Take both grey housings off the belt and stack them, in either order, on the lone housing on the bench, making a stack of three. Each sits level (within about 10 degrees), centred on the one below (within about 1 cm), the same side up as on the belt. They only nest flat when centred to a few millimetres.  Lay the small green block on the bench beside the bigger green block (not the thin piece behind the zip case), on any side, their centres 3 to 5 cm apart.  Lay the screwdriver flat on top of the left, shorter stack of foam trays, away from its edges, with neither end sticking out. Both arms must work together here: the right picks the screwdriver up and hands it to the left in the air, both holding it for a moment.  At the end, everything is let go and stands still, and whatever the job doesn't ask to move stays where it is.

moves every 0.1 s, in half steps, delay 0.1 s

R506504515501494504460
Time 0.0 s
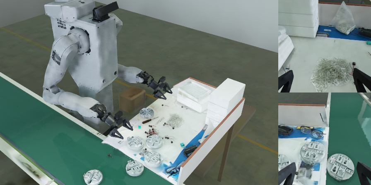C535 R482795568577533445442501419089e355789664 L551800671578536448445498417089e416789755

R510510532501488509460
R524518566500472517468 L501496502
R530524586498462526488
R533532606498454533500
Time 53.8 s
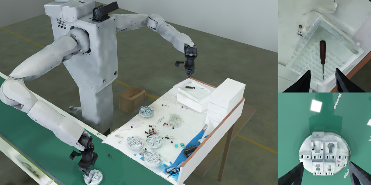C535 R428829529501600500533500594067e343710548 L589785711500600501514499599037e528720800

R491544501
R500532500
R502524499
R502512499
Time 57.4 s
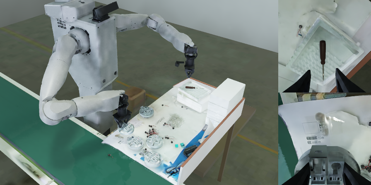C535 R475814612500600499573501569046e391741547 L589785711500600501514499599037e528720800

R586496643502516499490e647568555
R591494654502516499490e659566566
R596494665502518499490e670564582
R604492676502520499490e682558596
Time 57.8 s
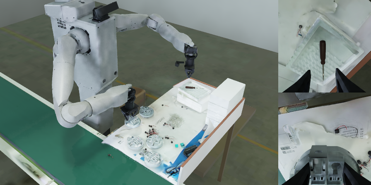C535 R486814630500600500579500562046e409751555 L589785711500600501514499599037e528720800

R613490687502522499490e691552612
R618490700500524500490e697546629
R619492705500524500490e697538639
R619494709500524500490e693530651
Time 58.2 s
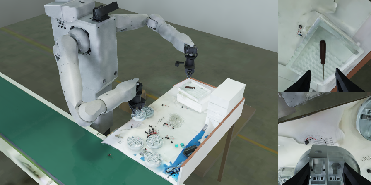C535 R497815648500600500584500555046e428757565 L589785711500600501514499599037e528720800

R604502683500520500490e665522634
R587510659500516500490e637516619
R564508621500512500490e602510592
R543502584502506499490e567504563
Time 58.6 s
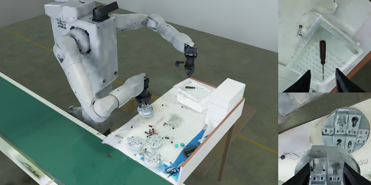C535 R508817667499600500588501547046e443760577 L589785711500600501514499599037e528720800

R524494546e537500533
R510492510
R502496492
R502496492
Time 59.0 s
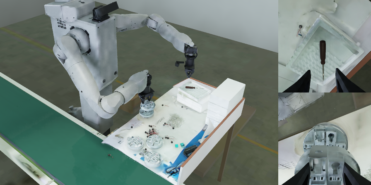C535 R511817674501600501588499547046e450760584 L589785711500600501514499599037e528720800

R501494494
R502494496
R502494496
R502494496
R502494496
R502494496
R501496497
hold
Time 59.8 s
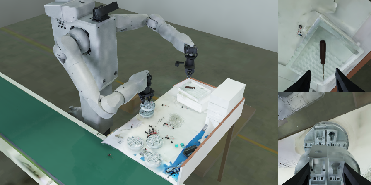C535 R511817673500600501588499547046e450760583 L589785711500600501514499599037e528720800

hold
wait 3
R494506509
R490512517
R484522526
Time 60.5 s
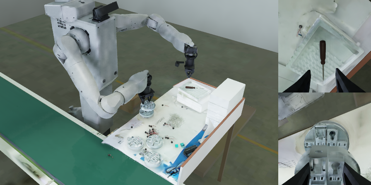C535 R510817673500600500589500546046e449761584 L589785711500600501514499599037e528720800

R482530530
R485534527
R491534518
R498528508
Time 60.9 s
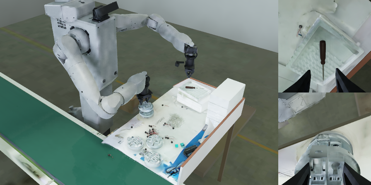C535 R507823677499600500588500547046e449763586 L589785711500600501514499599037e528720800

R501524504
R501518504
R501514504
R499508506
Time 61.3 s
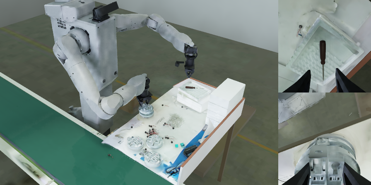C535 R507826677500600500589500546046e448764587 L589785711500600501514499599037e528720800

R500504507
R500502507
R501502504
R501502504
R501502504
R501502504
R501502504
R501502504
hold
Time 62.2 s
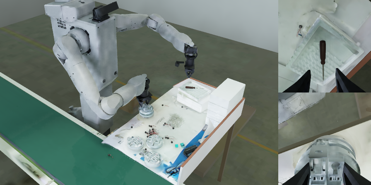C535 R507827677500600501589500547046e448765587 L589785711500600501514499599037e528720800

hold
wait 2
R500508500e499502503
R500524500e495508506
R497530499e493510507
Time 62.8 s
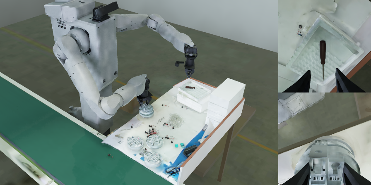C535 R508829677501600501588499547046e447765587 L589785711500600501514499599037e528720800

R494518499e496506505
R496506501
R497504499
R497506499
R497506499
R497504499
R497506499
R497506499
R497506499
R497506499498500501514
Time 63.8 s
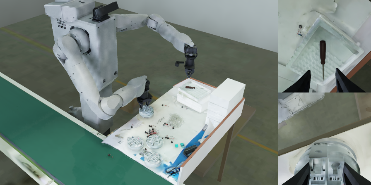C535 R508830677501600500588499547046e447766588 L589785711500600501514499599037e528720800

R497504499498500501514
R496504498498502501511
R492504496
R492504498
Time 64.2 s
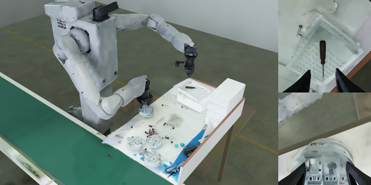C535 R509830678502600501588498547058e447766589 L589785711500600501514499599037e528720800

R492504498
R492504498
R493484497
R493466497
R507426488
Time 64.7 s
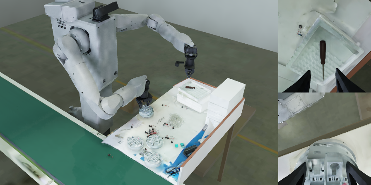C535 R506830678498600499589502546058e448764588 L589785711500600501514499599037e528720800

R522394480
R534402472503500493500
R531428474501500494500
R513466484
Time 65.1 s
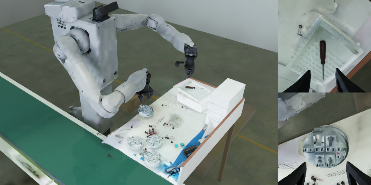C535 R510813674500600500589500546058e451759584 L589785711500600501514499599037e528720800

R504488495e508486490
R506492501e505488494
R507490500
R512488499
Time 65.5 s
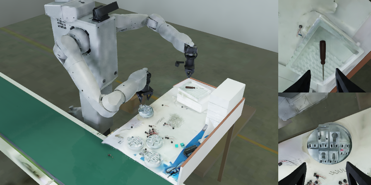C535 R508813673498600499588502547058e452757582 L589785711500600501514499599037e528720800

R512488499
R510488500
R510488500
R510488500
R510488500
R512490499
R509492499
R504496499
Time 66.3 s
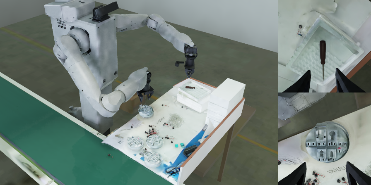C535 R509812674499600500588501547058e452757582 L589785711500600501514499599037e528720800

hold
hold
hold
hold
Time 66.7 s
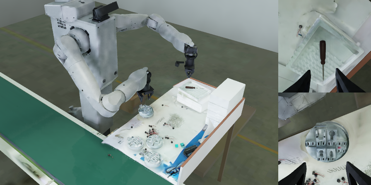C535 R509812674499600500588501547058e452757582 L589785711500600501514499599037e528720800

hold
hold
hold
hold
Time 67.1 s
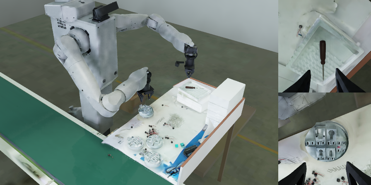C535 R509812674499600500588501547058e452757582 L589785711500600501514499599037e528720800

hold
hold
hold
hold
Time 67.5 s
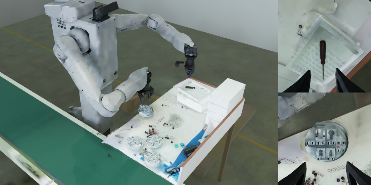C535 R509812674499600500588501547058e452757582 L589785711500600501514499599037e528720800

done
